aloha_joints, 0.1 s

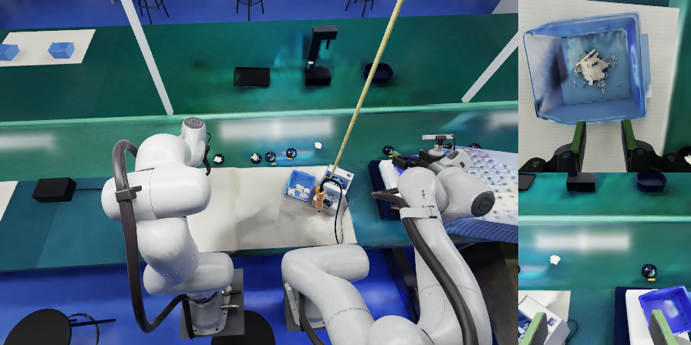R joints 3 -57 -57 -152 -1 154 -53, 352 -546 390, 84 1 -55, 1 -100 0, 86. L joints 2 4 2 -140 19 142 -106, 479 264 118, -2 20 -98, 99 10 0, 32. Camera -178 6 1176, 52 -3 -85, -6 -100 0
[0.034, 0.070, 0.040, -2.442, 0.340, 2.477, -1.844, 0.37, 0.051, -0.988, -1.000, -2.661, -0.021, 2.688, -0.928, 1.00]

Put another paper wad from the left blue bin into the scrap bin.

[0.050, 0.081, 0.048, -2.430, 0.301, 2.465, -1.935, 0.33, 0.051, -0.988, -1.000, -2.661, -0.021, 2.688, -0.928, 1.00]
